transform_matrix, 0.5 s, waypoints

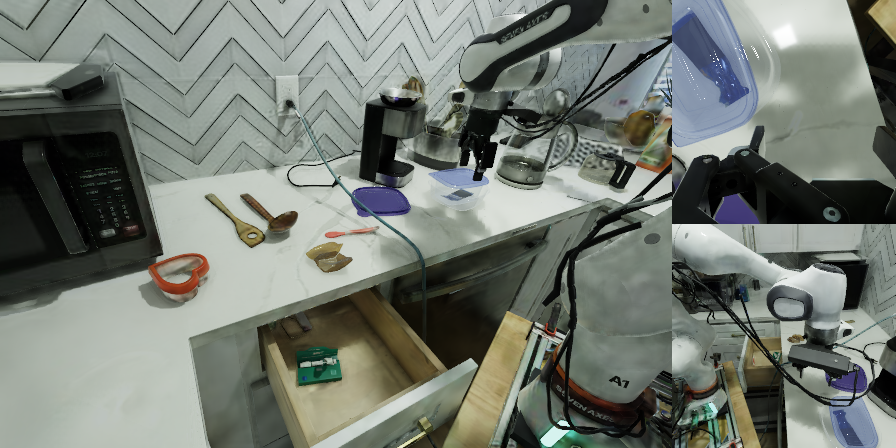R 354 -305 144, -3 -4 -100, -68 74 -1, 87. Camera 137 527 468, 52 -67 -54, -77 -64 5
matrix: -0.735 -0.678 -0.026 0.354 -0.677 0.735 -0.041 -0.305 0.047 -0.013 -0.999 0.144; gripper: 0.087

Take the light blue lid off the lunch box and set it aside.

matrix: -0.468 -0.882 0.061 0.363 -0.884 0.466 -0.040 -0.403 0.007 -0.073 -0.997 0.141; gripper: 0.088
